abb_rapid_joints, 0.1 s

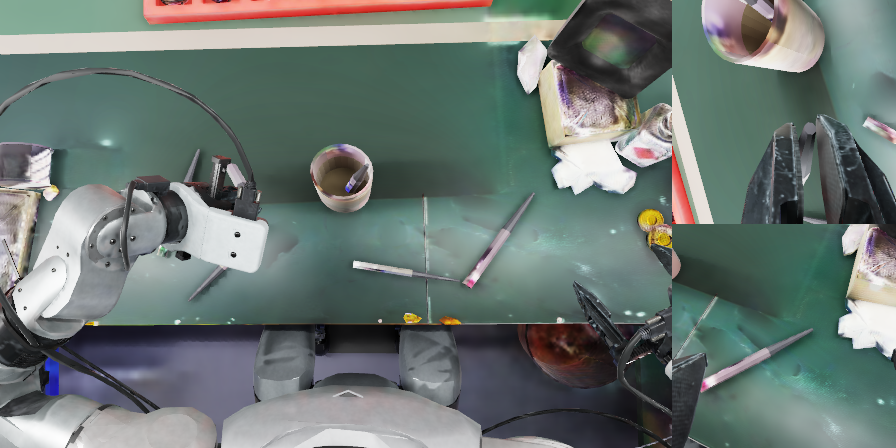R joints 28 -39 -70 -48 35 67 67, 164 -276 192, 74 32 -59, 40 -92 0, 82. L joints -40 81 -19 -38 -19 27 -68, 242 104 173, 23 -52 -82, -87 27 -41, 7. Camera 156 -9 701, 12 4 -99, -1 -100 -4
T_ROB_R: MoveAbsJ [28.3,-39.2,-70.2,-47.8,34.8,67.4,67.2], vmax, fine, tool0;
T_ROB_R: g_MoveTo 82.2;
T_ROB_L: MoveAbsJ [-39.8,81.0,-18.9,-38.2,-18.9,27.1,-68.4], vmax, fine, tool0;
T_ROB_L: g_MoveTo 6.7;

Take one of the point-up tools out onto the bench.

T_ROB_L: MoveAbsJ [-37.6,81.7,-20.0,-37.1,-15.2,23.0,-67.7], vmax, fine, tool0;
T_ROB_L: g_MoveTo 3.1;
